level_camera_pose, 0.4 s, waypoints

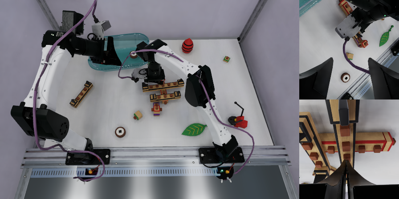R 49 791 524, 0 100 -3, -13 3 99, 0. L -151 576 488, 65 65 39, 74 -45 -50, 63. Camera 872, -1 88 48, 100 1 0
R512698381500600497487503599000 L462644372565565539574455450063

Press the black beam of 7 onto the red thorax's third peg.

R513696381499600499488501599000
